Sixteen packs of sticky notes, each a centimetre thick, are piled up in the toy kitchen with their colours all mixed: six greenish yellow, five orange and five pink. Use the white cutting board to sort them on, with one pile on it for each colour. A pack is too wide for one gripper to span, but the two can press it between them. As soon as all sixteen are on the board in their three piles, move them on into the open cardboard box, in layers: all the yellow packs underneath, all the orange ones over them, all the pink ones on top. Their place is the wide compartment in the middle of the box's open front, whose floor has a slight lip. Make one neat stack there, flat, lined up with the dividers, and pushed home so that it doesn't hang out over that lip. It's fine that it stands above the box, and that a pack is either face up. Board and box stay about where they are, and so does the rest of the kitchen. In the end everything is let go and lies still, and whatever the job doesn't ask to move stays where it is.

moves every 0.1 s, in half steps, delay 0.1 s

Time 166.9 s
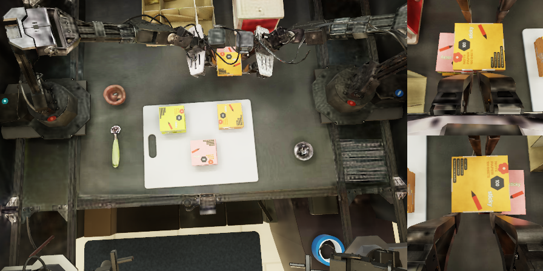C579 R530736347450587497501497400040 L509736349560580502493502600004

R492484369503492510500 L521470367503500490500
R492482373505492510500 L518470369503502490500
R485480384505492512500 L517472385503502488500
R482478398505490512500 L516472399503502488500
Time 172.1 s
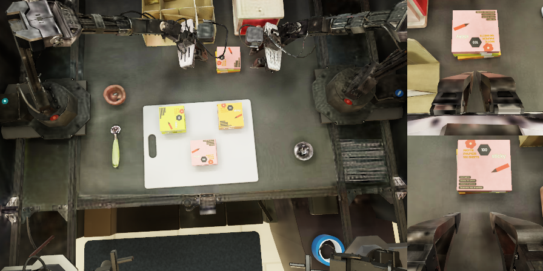C579 R536744361449586498500498400040 L503744364561579499499502600004

R466504501 L534504499
R476502502502500500500 L524506496
R484504499 L518504497
R490502501 L510502497
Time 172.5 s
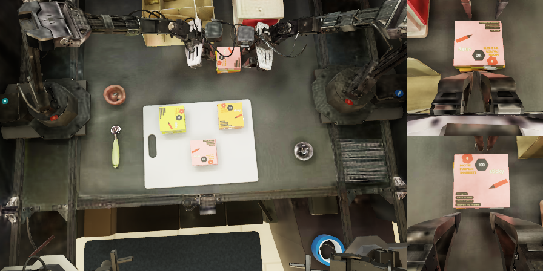C579 R532745361449586499500498400040 L508744364561579499499502600004

L504502498
L500502496
hold
hold
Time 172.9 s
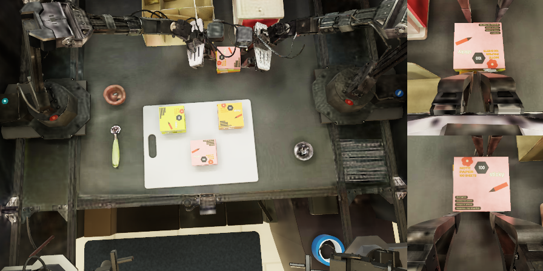C579 R531745361449586499500499400040 L509744364561579499499502600004

hold
hold
hold
L500502496
hold
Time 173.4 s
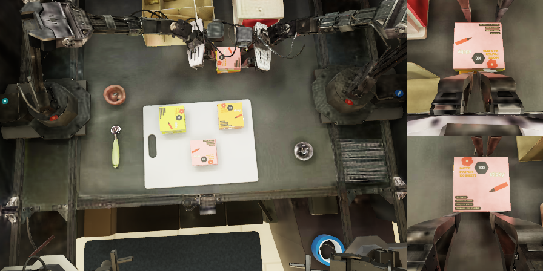C579 R531745361449586499500499400040 L509745364561579499499502600004

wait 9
R492500497 L502498500
R482500499
R478496500502498502500 L506494494502502498500
R482494499 L511490493
R486486495502496504500 L519472489503504492500
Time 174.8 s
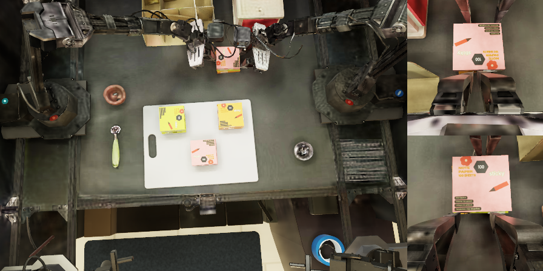C579 R530746361450587499499498400040 L509745364560580499499502600004

R491482491502496506500 L525456484505506490500
R482470495503496508500 L525450486505504490500
R476460500505496508500 L525446488505502490500
R476450494505498508500 L518442481503502492500
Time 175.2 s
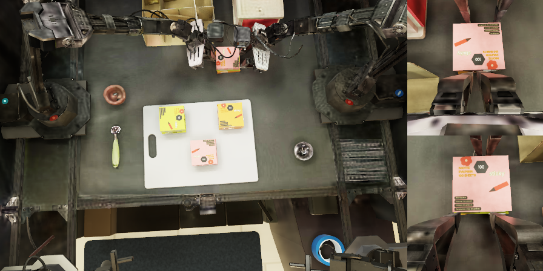C579 R530744361450586499499498400040 L509744364560580499499502600004

R475442488505496508500 L510440471502502494500
R473436462505494508500 L504434446502502494500
R469436439505494508500 L502430426502502494500
R463442407505492510500 L490440395502502494500
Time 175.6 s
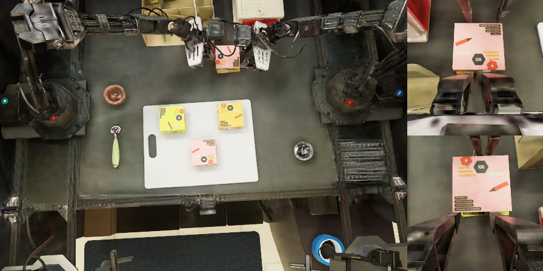C579 R529739358449586499498498400040 L508738361560580500497502600004

R457448386505492512500 L486446376504502494500
R449458363505490512500 L482462354504502494500
R442464351505490514500 L478472342504502496500
R440470341505488514500 L475478335502502496500
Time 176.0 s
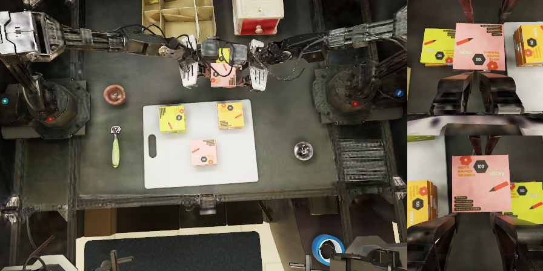C579 R524734334449586499498497400040 L503733337559581501494503600004

R438472341505488516500 L473482337502502496500
R440474349505488514500 L470488343504504496500
R441476357503490514500 L472490349506506496500
R444476373503492512500 L480492372506504496500
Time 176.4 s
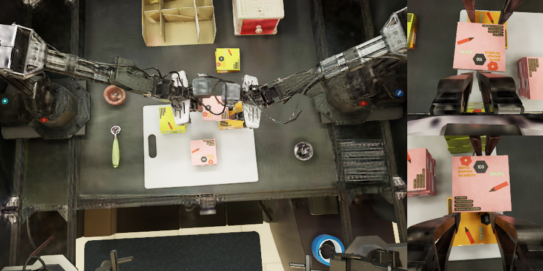C579 R517734307447584498500498400040 L496732309557582502490504599004

R447474387503492512500 L487492385506504498500
R451474410503496512500 L491490407506504496500
R454472424501496512500 L496490423504502496500
R460476445499498510500 L504492444
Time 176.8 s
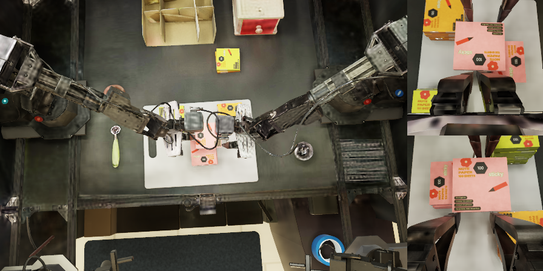C579 R512733289444583498503499400040 L491733291556583504490502600004

R465476459499498508500 L507490460502500496500
R468480477499500508500 L512494477
R469482485499500508500 L513500489
R474486498499500508500 L510506501502500498500
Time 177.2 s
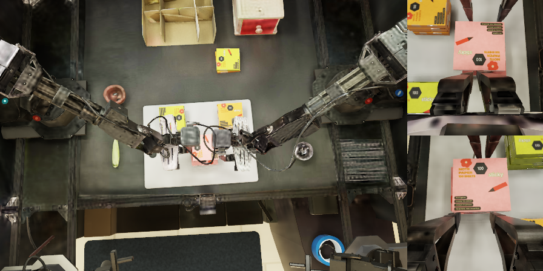C579 R511734282444583497503499400040 L490734284556583505490501600004

R480492504499500508500 L507508509
R479488506499500508500 L509502509
R481486509502498506500 L511500511
R481484511502498506500 L511500513
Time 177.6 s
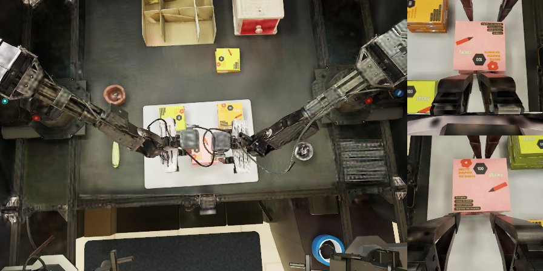C579 R510735282444583497503499400040 L489735283556583505490501600004

R481484511500500506500 L511500515
R481482511500500506500 L511500513
R481482511500500506500 L511498513
R481482511500500506500 L511498513
R481484511502500506500 L511498515
R481482511500500506500 L511500515
R481492511502498506500 L509506513
R483502511 L509512511
R481504511502498506500 L507516511502498498500
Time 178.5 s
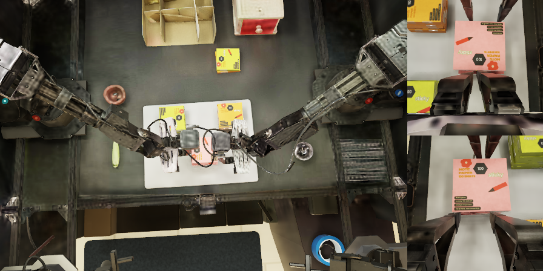C579 R510736281444583498503499400040 L489736283556583505490501599004

R481502509500498506500 L509512509
R483498509 L509510511
R483494511 L509504513
R493498507502498502500 L503506508504500500500
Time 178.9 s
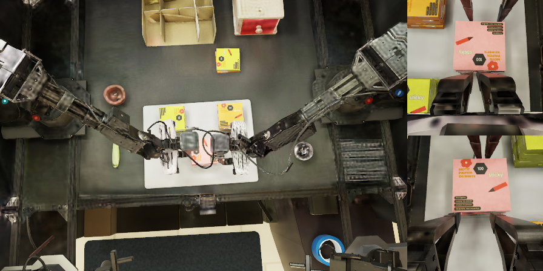C579 R510738281444583497504499400040 L489738283555583505489501599004

R502502504504496500500 L496510504504502502500
R510494503502496502500 L488504501504502500500
R516488499500494504500 L482498497502504498500
R524480502 L474492500
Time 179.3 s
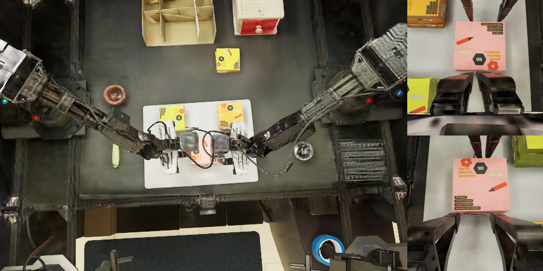C579 R511739281444583497505500400040 L488738283555583506489500599004

R528470502500496504500 L470484498
R522464506 L484476505
R515464513 L500466506500502498500
R517468539502500500500 L503474538
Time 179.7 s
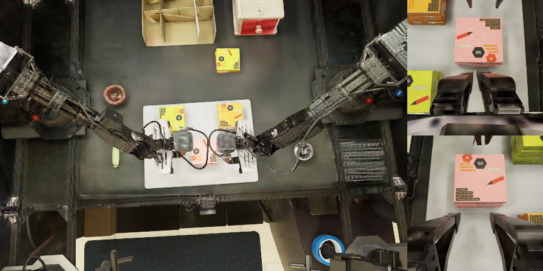C579 R514735282443582496506500400040 L485735282556583505491500600004

R523474564 L507480567500502498500
R532484605500504498500 L513490609
R538494631500506498500 L515500634502500498500
R544500652500508498500 L520508656500500500500
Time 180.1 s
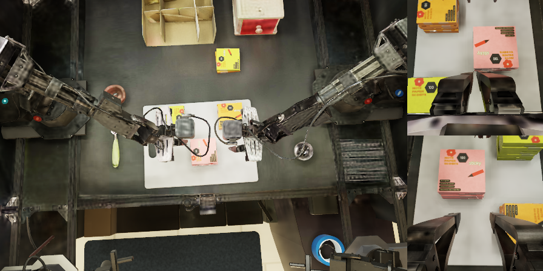C579 R519732295445583497506500400040 L488732296557582504494500600004

R551504661500508496500 L521512664500502500500
R553504667500508496500 L526506675498498498500
R557504669498510496500 L530502677496496496500
R555516661496512496500 L533508667494496494500
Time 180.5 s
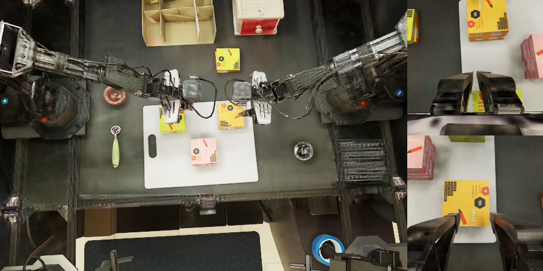C579 R528733323447585499507503400040 L492733325557582502500498600004

R554526653492514497500 L531518661493494493500
R552542631492514495500 L525536642492494495500
R549550618490516495500 L522542628492496497500
R541556592492512495500 L518546606494496498500
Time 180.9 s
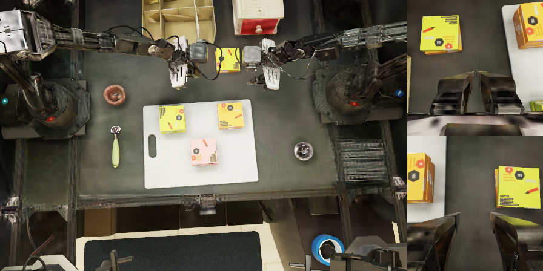C579 R536738347449586499504501400040 L497738349560580499501501600004

R536556575492510495500 L515546587
R528548552494510498500 L511538563
R523540538494508498500 L508532547
R510524523496506498500 L506520531
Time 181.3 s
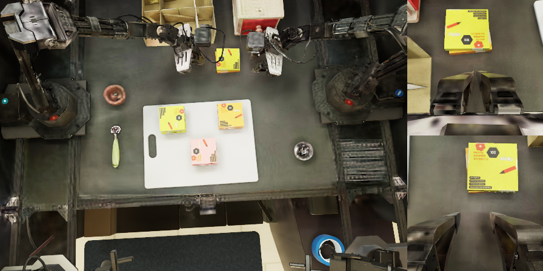C579 R539744358449586499501499400040 L499744360560580498500502600004

R501512516498504500500 L506512521
R477504512 L523506514
R457500511 L539504511
R457502507 L542504505
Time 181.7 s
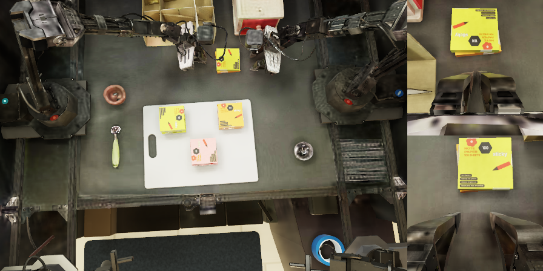C579 R537747361449586499498498400040 L503747364560580499498503600004

R462502499 L538502501
R472502500 L528500496502504498500
R480502502 L520500500
R488500503 L510502499
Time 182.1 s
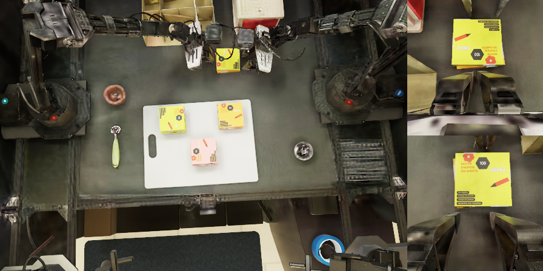C579 R532747361449586499499498400040 L508747364561580499499503600004

R494500502 L508498501
R496498500 L506500500
R496498500 L504498500
hold
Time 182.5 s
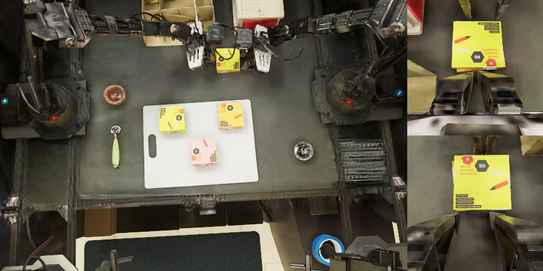C579 R531748361449586499499498400040 L508747364561579499499502600004

hold
hold
L504498500
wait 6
R490500499 L500498500
R480500498502500502500
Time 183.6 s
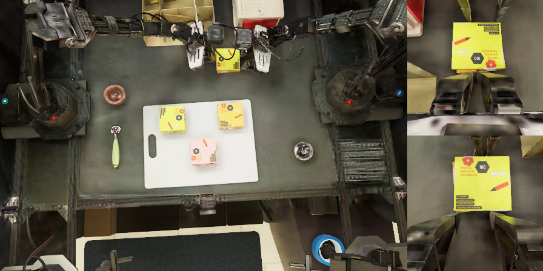C579 R530747361449586499499498400040 L509747364561579499499502600004

R482498499 L504496494
R480492498 L511490491500502498500
R485486493502496504500 L521470488501502492500
R491482491502496504500 L527452486503504490500
